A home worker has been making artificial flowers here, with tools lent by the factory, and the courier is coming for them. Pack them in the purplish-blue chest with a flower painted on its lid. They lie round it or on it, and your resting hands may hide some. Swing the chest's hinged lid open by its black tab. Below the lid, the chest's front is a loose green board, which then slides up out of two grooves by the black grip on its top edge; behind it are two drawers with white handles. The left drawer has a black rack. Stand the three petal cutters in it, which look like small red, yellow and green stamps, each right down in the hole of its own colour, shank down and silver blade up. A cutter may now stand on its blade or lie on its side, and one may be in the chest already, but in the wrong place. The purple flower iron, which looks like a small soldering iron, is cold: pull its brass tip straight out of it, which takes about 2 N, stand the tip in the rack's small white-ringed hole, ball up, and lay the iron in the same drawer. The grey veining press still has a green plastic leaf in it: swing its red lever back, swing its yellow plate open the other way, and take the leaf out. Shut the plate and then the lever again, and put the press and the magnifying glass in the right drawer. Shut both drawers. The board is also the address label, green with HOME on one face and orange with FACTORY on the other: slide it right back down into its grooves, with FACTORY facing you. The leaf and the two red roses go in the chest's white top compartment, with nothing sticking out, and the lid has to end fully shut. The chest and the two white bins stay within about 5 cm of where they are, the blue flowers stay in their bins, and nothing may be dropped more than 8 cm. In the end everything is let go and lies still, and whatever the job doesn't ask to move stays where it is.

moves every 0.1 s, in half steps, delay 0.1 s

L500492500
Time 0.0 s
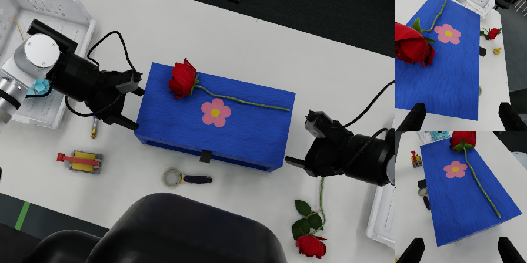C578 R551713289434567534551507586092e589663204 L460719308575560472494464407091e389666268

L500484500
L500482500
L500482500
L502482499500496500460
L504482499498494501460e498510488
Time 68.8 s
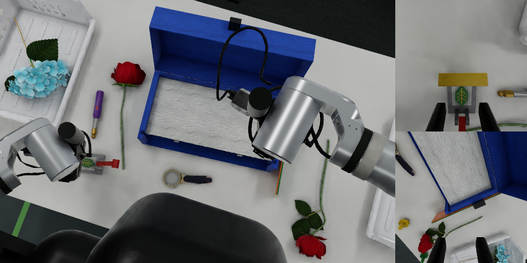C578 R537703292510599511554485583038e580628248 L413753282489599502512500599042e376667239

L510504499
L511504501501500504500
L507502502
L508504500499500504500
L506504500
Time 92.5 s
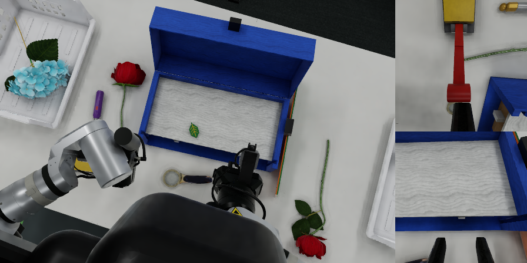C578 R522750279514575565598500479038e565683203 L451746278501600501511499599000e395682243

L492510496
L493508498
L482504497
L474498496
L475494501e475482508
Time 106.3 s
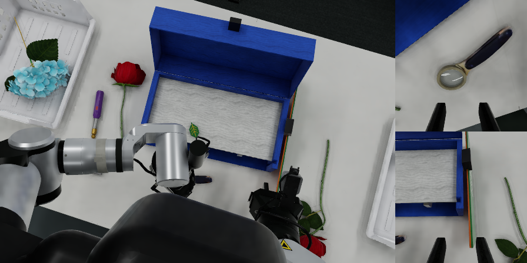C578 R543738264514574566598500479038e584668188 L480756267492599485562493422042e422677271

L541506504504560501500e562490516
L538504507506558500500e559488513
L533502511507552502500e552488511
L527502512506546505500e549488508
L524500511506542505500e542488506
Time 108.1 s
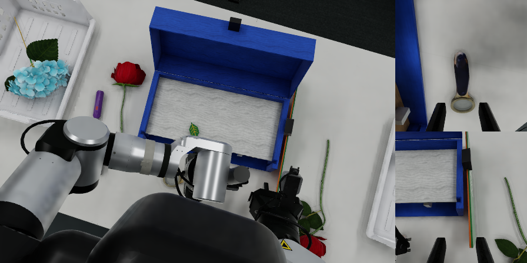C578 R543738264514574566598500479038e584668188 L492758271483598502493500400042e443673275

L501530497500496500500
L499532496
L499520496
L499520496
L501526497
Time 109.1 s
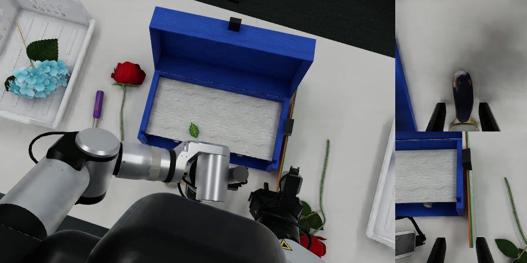C578 R543738264514574566598500479038e584668188 L492768271482598501495500400028e446675270

L499502498500500500473
L500502500500500500479
L499502498499500498479
L499502498499498498479
L499462498e488484527
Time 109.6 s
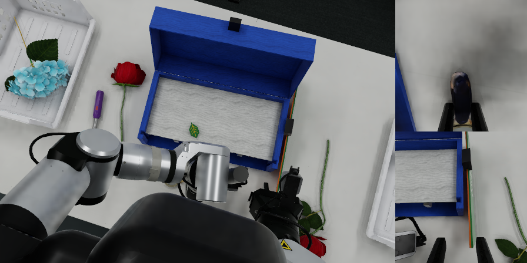C578 R543738264514574565598500479038e584668188 L492768271483599501495500400021e446675271

L500420500e478472543
L500442508
L503482510
L502496506
L503496503
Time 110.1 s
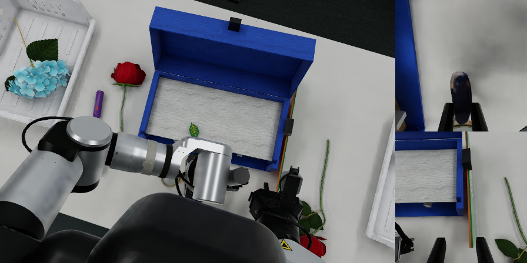C578 R543738264514574565598500479038e584668188 L492759270483598501495500400021e443672275

L503498503
L503498503
L503498503
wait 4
Le502500499
L501498497500494500490e499502498
L504498492499488498490e497504497
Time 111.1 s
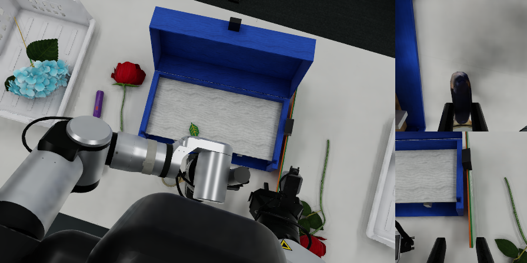C578 R543738264514574565598500479038e584668188 L492758271483599501497501400021e443672275

L506498486499482496490e494508494
L509498481496476495490e491510490
L509496481496470495490e488512489
L509494481498464494490e486514488
L510494480498460492490e483516486
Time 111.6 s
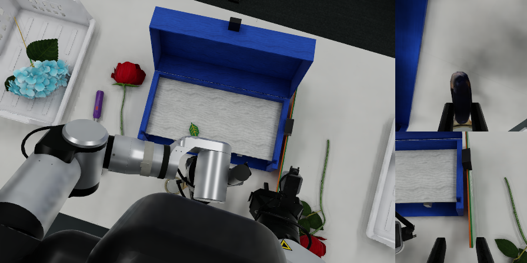C578 R543738264514574565598500479038e584668188 L495757267488599496523499403021e441674273

L510492480496456493490e481516485
L509490482496452493490e480518483
L510490484496448495490e479518479
L508490487494444495490e478520478
L509488489494440494490e476518476
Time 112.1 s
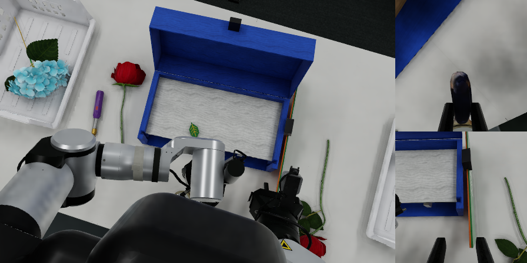C578 R543738264514574565598500479038e584668188 L497754265497599490565495424021e436678269

L506486494494438495490e474518477
L500486500493436498490e473518475
L497486503492434496490e473518473
L494488506493432498490e470518472
L488490510494430500490e472516471
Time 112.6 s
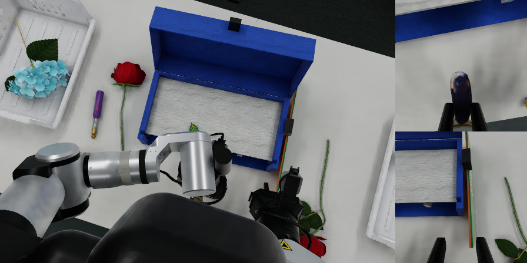C578 R543738264514574565598500479038e584668188 L498751266507599487597490476021e430683263

L486490515492430500490e472514471
L480490517492432500490e472514471
L477492520494432500490e472512471
L473494521492432502490e472510471
L467494523492434502490e474510470
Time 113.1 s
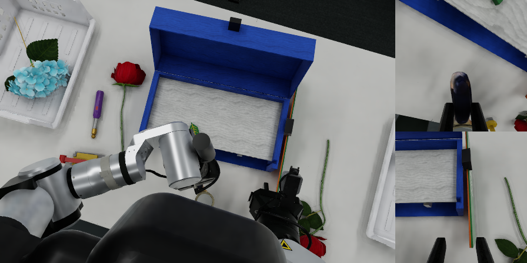C578 R543738264514574565598500479038e584668188 L493748271515598488591491541021e423686256

L467494523494436502490e474508470
L463496522493440504490e476508472
L462498520493444504490e479506473
L464498520495446504490e480504475
L463498516497452503490e480504475
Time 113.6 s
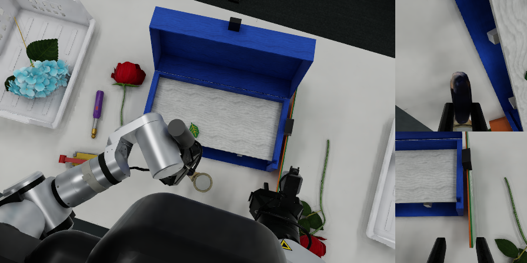C578 R543738264514574565598500479038e584668188 L485747278518598492555497583021e418687250

L465498515497456503490e480502477
L466498513497462503490e483502480
L472498511499470503490e486502483
L477500507499474503490e489502487
L482500504498482501490e493500490
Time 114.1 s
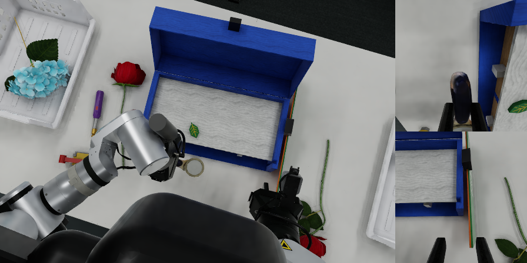C578 R543738264514574565598500479038e584668188 L477746281517598496525499597021e414688246

L488500502498490501490e494500494
L496500499e497500497
hold
hold
hold
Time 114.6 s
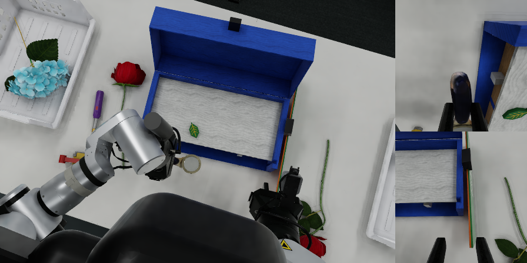C578 R543738264514574565598500479038e582670187 L476746282517599496521500598021e413688245

hold
R494504506e494508500
R480512523503498501500e472528498
R461522544506498500500e446550494
R448532554507500502500e418566492
R438538557e397570493
R439542553e382566493
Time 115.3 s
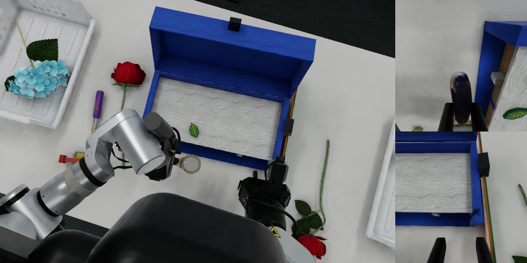C578 R534744275513572568598499482038e569679187 L476746282517598496521500598021e413688245

R440544542497504503500e379554494
R447544525495506504500e387540496
R455538516495506504500e407526498
R470526505495504504500e439514500
R484510501e475504500
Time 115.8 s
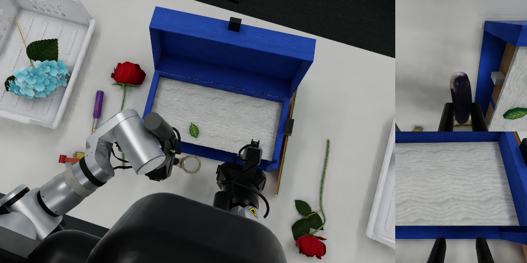C578 R523753282514574566598500480038e547689186 L476746282517598496521500598021e413688245

R496502499
hold
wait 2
R502508508
R505516515
R505518522
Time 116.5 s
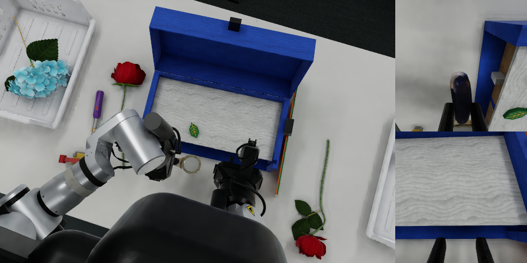C578 R523755283514574565598500479038e545690188 L476746282517598496521500598021e413688245

R503518522e513502534
R504516520e517500534
R507516521
R505520522
R502520520
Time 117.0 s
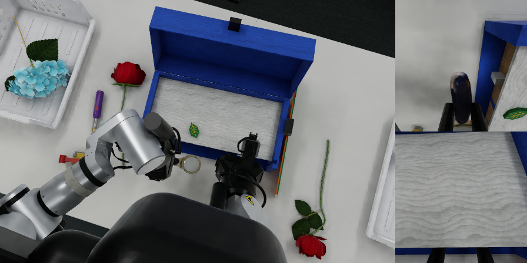C578 R524761288514574565598500479038e547690194 L476746282517598496521500598021e413688245

R505520522
R502512514500500500495e510498524
R500502506500500500495e511498515
R501498504499498498494
R503500501500500500494
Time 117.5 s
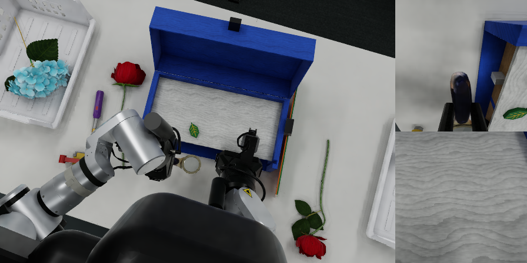C578 R525763290514575565598500479032e547690198 L476746282517598496521500598021e413688245

R500500500500500500494
R502500499500500500494
R502500499500500500494
R500500500500500500494
R500500500500500500494
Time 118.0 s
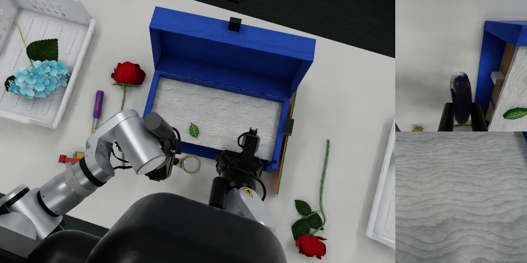C578 R525763291514574565598500479021e547690198 L476746282517598496521500598021e413688245

R500500500500500500494
R500500500500500500494
R500500500500500500494
R500500500500500500494
R498500501500500500495
